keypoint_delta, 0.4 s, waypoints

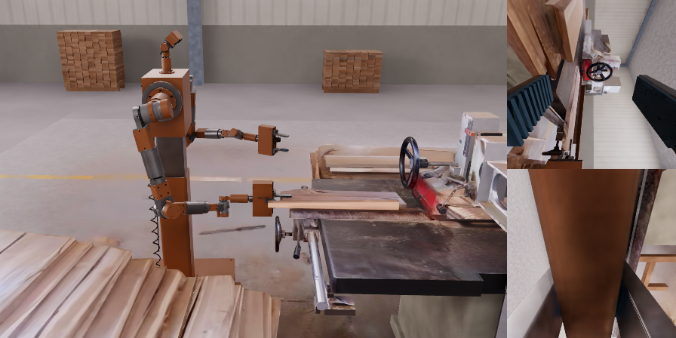R 155 832 1890, 100 0 -3, 0 100 0, 19. L 172 720 2369, 85 0 -53, 1 -100 1, 69. Base. Camera 841, 0 34 94, 100 0 0

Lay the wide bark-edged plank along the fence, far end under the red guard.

R530497490501522500501483500 L500500500500495500500504499 B500500500
